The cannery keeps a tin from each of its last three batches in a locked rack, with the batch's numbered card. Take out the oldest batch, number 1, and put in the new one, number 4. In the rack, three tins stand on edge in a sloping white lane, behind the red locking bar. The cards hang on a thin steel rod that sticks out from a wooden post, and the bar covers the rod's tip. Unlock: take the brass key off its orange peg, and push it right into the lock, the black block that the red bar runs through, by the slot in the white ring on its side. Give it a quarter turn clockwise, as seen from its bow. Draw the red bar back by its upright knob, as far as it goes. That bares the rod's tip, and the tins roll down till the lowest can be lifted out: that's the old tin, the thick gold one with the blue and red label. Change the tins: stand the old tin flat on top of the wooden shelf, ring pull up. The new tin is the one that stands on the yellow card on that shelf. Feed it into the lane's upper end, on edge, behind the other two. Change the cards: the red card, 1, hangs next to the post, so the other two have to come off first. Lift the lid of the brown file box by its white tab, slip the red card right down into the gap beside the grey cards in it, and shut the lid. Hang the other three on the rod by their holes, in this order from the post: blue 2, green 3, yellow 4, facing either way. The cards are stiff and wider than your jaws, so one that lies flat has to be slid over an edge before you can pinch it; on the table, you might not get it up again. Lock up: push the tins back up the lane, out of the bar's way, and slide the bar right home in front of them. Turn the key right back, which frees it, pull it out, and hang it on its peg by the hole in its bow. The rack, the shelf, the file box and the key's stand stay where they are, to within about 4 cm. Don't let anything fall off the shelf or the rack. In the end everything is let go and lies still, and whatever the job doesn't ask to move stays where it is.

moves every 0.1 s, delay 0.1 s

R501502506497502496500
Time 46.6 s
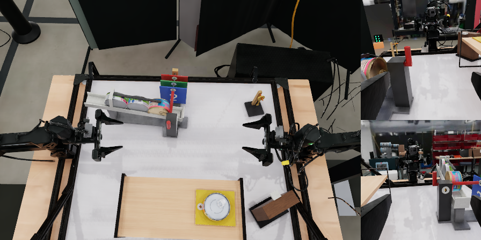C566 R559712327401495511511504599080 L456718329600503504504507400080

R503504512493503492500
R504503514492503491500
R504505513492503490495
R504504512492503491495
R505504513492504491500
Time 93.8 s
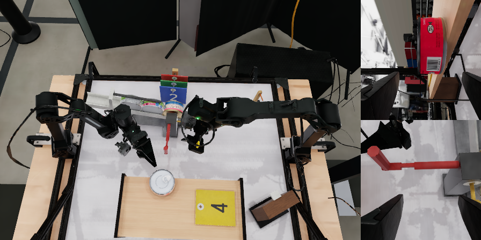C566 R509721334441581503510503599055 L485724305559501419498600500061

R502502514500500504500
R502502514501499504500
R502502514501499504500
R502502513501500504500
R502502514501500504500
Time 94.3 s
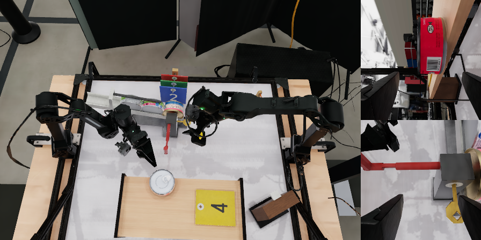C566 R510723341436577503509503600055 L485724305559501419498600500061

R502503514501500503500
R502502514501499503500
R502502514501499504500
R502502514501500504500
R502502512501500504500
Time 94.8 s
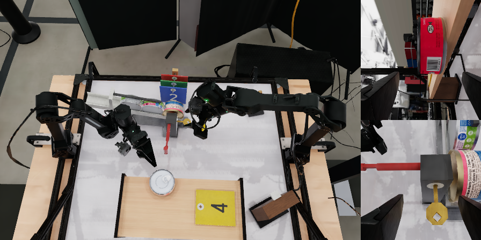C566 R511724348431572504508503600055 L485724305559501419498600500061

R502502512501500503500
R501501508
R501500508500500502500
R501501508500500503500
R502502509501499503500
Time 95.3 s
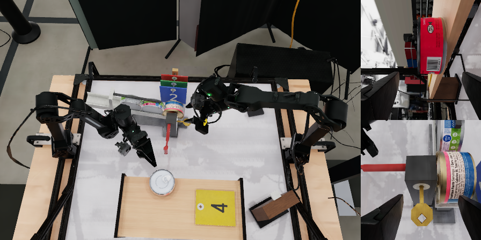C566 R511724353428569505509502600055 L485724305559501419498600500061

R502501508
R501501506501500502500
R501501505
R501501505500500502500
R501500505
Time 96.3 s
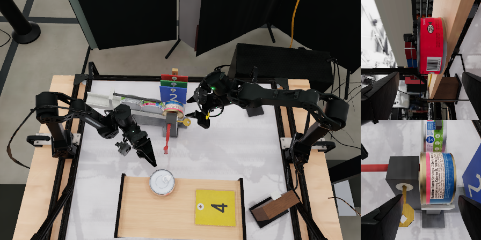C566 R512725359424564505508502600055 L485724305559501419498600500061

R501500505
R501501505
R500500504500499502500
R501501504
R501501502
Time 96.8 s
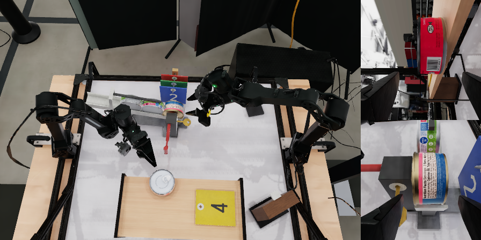C566 R512725361422562505508501600055 L485724305559501419498600500061

hold
hold
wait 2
R498503500501500506500 L503501496
R497506501501500512500 L505500492
R497506501501500512500 L504500491
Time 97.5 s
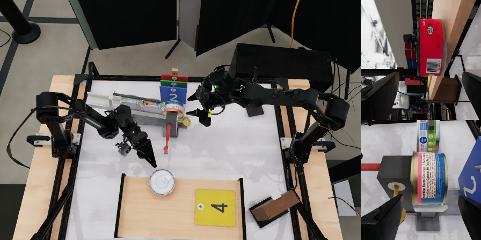C566 R512726362419558505507501600055 L485724304559501419498600500061

R498503501501500511500 L504501492
R498504500501500511500 L504501493
R498506500501500511500 L504500494
R498504500501500508500 L503500495
R497504500500500504500 L503501495
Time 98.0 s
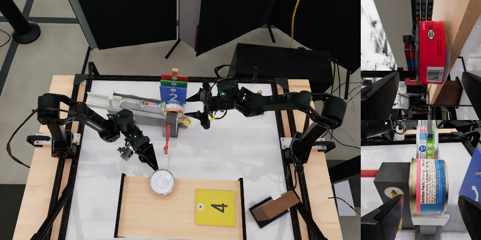C566 R511728362409541506507501600055 L487724300559501419498600500061

R495502500500500503500 L502501495
R495502500 L502500496
R496502501500500502500 L502500497
R496502501 L502500497
R495502500500500502500 L502500496
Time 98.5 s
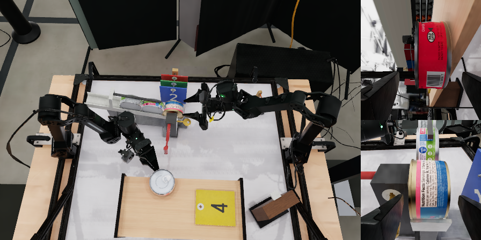C566 R509730362407537506507501600055 L488724298559501419498600500061

R495501500500500503500 L502501496
R495502500 L502501496
R496501501500501502500 L503500497
R496502501 L502500497
R495501501500500502500 L502501497
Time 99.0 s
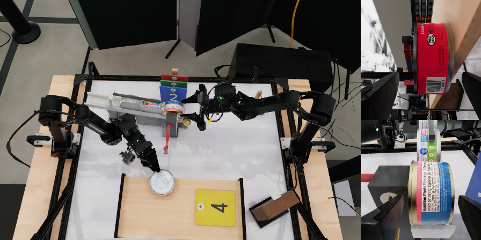C566 R507731362406534506507501600055 L489724296559502419498600500061

R496501500 L501501497
R497501501
R497501500500500501500
hold
hold
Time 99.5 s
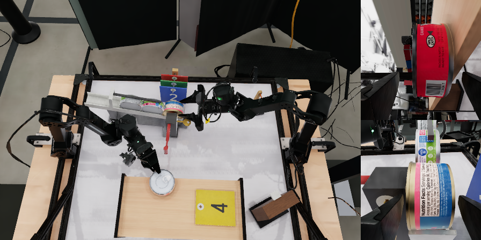C566 R505732362405532507507501600055 L490725295559502419498600500061

L500500500500500499460
L500500500500500499460
L500500500500500500460
L500500500500500500469
L500500500500500500469
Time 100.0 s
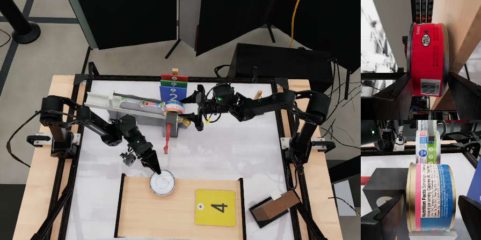C566 R505732362405532507507501600055 L490724295559501419499600500032

L500501500500500500469
R500500500500500500460
R500499501500500500460
R500500500500500500460
R500500500500500500461
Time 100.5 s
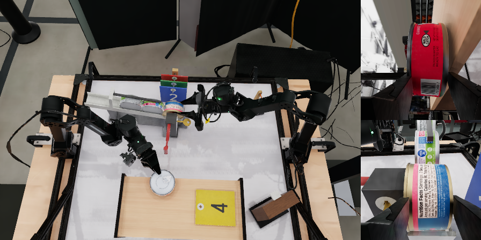C566 R505732362405532507508501600040 L490724295559501419499600500032

R500500500500500500461
R500500500500500500461
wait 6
R500490500 L500487501
R501480500 L500475503
R502478500 L497478507499497503490
R503480500 L493487509498495505490
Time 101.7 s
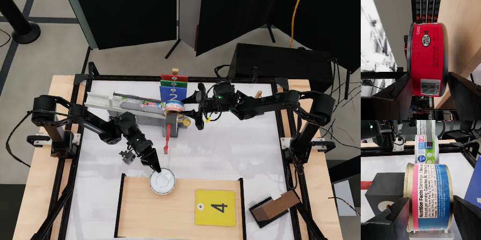C566 R505728362406533507508501600040 L490719296559502419498600500032

R503483499 L491493509498495507490
R503483499 L492493510498495507490
R503486500 L494494509498495505490
R506487499 L493495509498495505490
R508487499 L491496510498494507490
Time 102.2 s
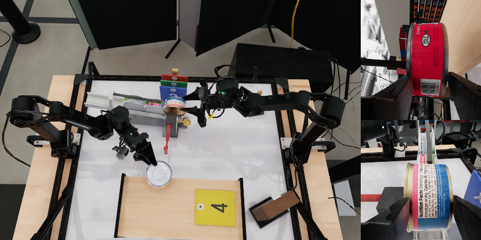C566 R507721362406533507508502600040 L486716301566506425487599496032

R509486499 L490497511497493508490
R509488500 L491498511497493507490
R509489499 L492497511498494507490
R509488499 L491497511498494508490
R509488499 L490498511498493508490
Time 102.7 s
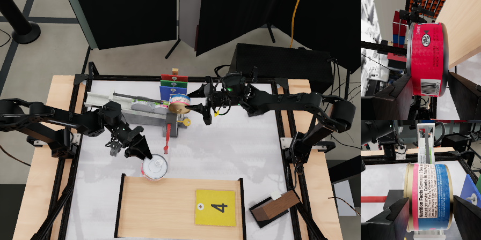C566 R511716362406532507508502600040 L481715306573512432474596490032

R508489499 L491498511498493507490
R506490495497498501490 L491498510497494507490
R504491489493497501490 L491498510497494507490
R503492486491496501490 L491498511498493508490
R503491487491497501490 L491498511498494507490
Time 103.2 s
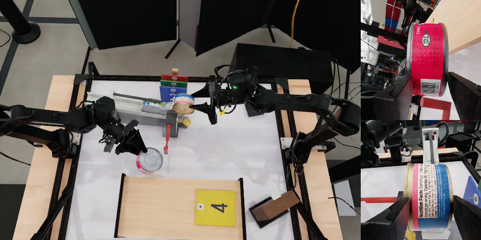C566 R515712359405532503505508600040 L476715311578520440463591483032

R501493486490496501490 L490498510498494507490
R500494485489496501490 L490498511497493507490
R499495485489496501490 L490497511497493507490
R499495485490496501490 L491497511497493507490
R499495485490496501490 L490497510498493507490
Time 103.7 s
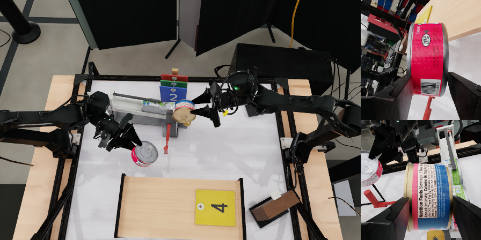C566 R515709352405531491500526597040 L471715317581528449454585474032

R499495485489496501490 L490498510498493507490
R499496485489496501490 L490498510497493507490
R499497485489496502490 L490497510497493507490
R499497485489496501490 L490497510497493506490
R498498485489496501490 L489498510497493506490
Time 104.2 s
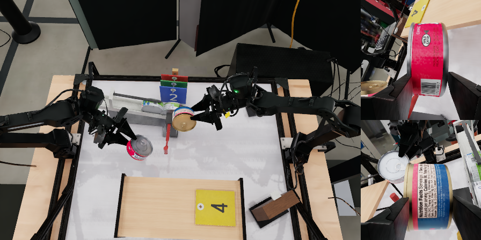C566 R514708344406527480494544590040 L466714322582537457447577464032

R498497485489496501490 L489498511497492507490
R498498485490496500490 L489497510497493507490
R498498485490496500490 L489497510498492506490
R498499485490496500490 L489497510498492506490
R499499485490496500490 L489498509497492506490
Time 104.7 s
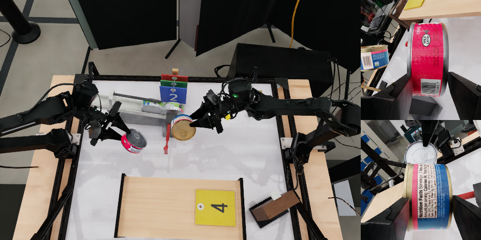C566 R513708337407523470489560579040 L461714327583545466444568453032

R499498487491496500490 L490498508497493506490
R498499487491496500490 L490498509497492505490
R497499485490496499490 L489497509497492505490
R498500484489496499490 L489497509497491506490
R498500487491497499490 L490497508497492505490
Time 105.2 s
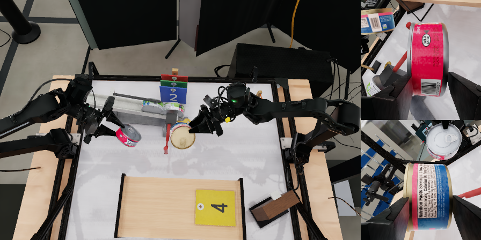C566 R512708330410518461485573567040 L455713331581553475444559442032

R498500487491496499490 L490498509497492505490
R497500487491496498490 L489498509497492505490
R497501485490495498490 L488497508497492505490
R498501487491496498490 L489497507498492505490
R497502487492496498490 L490497508498492505490
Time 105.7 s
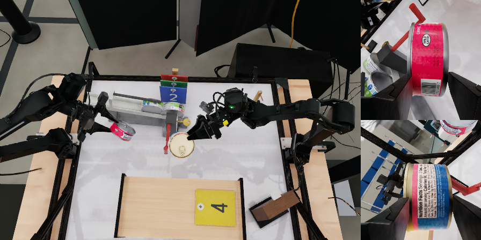C566 R511709323413514452485584553040 L449713335579559483448550431032

R497502487492496498490 L489498508497492505490
R497503486491496497490 L489498509497491505490
R497502486491496497490 L489498508498492505490
R496503486491496497490 L489498508498492505490
R496503486492496497490 L489498509497491505490
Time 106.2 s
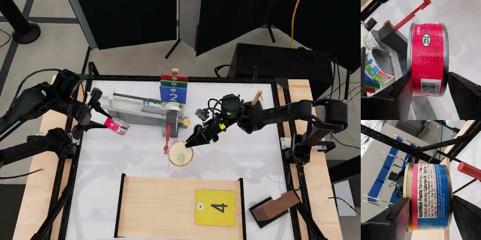C566 R510711316417511445487591538040 L444712339575566492454542422032

R496502486492495497490 L489497509497491505490
R496502487492496497490 L489498508497492504490
R496502487492496497490 L489497508498492504490
R496503487492496497490 L489497508498492505490
R496502487492496497490 L489497509497491505490
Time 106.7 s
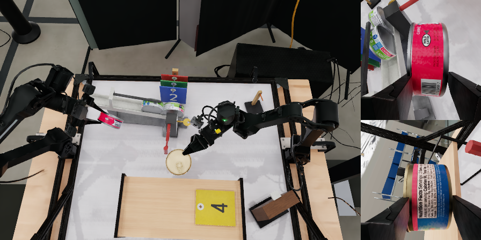C566 R508713310422508439491597524040 L438711343570572500463536414032

R497502487492496497490 L489498509497491505490
R496502487492496497490 L489498508497492505490
R496503487493497497490 L489498508498492505490
R496502488493497497490 L490498508498493504490
R497502489494497497490 L491498507498493504490
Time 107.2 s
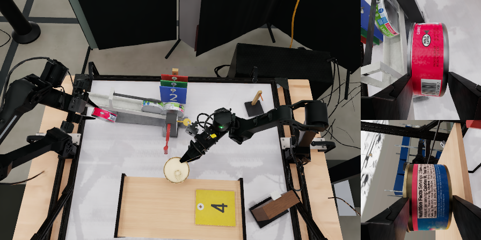C566 R506715303426504433496599510040 L432710347562578505473528408032

R497502492495498498490 L493498506498494503490
R498501493496498499490 L493498505499495503490
R498500494497498499490 L493498506499495503490
R498500495497499499490 L494498505499496503490
R498501495497499499490 L494498505499496502490
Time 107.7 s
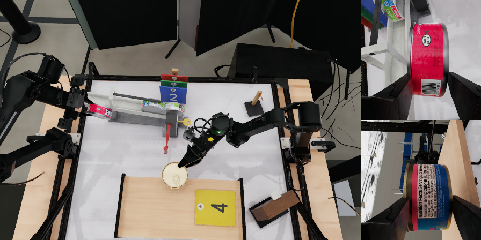C566 R505717299428502430500600503040 L428710349557582508480524405032

R498500496 L495499504499496502490
R499500496498499499490 L495499503499497502490
R499499498 L497499502500498502490
L497499503500497501490
L497499503499497501490
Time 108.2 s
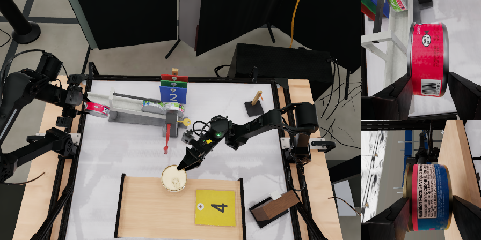C566 R505717297429501429503600499040 L426710351553584510484521404032

L496498504499497501490
L496498503499497502490
L496498503500497502490
L496499503500497502490
L496499503499497502490
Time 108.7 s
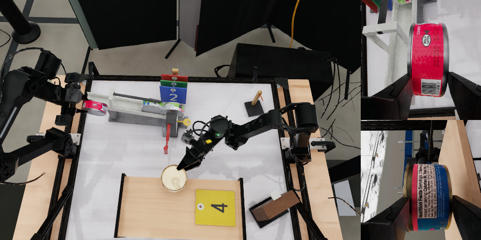C566 R504717297429501429502600499040 L424709352550586511489519403032

L496499503499497502490
L497498504500497501490
L498498503
L499499501
hold
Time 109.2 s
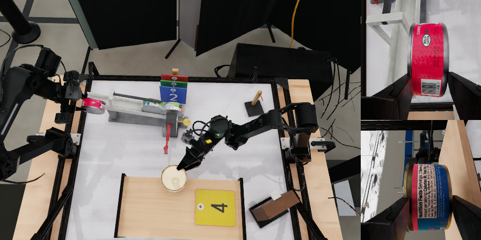C566 R504717297429501429502600499040 L423709354547588511492517402032

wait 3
R499505499 L500499506499500500490
R497508497 L500500512497500500490
R496509496 L501500514497500500490
R497509497 L501501512497500500490
R498509499 L501500511497500500490
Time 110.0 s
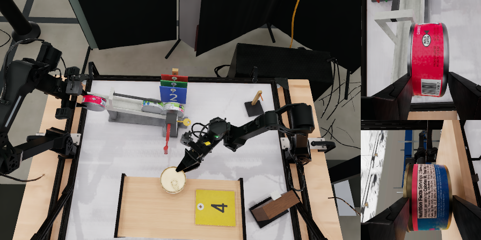C566 R504720296429501429502600499040 L423710358547588508493513401032

R500510499 L500500512497500500490
R500509499 L501500513497501501490
R500506500 L501501514497501501490
R500502500 L501501515497501500490
L500500511
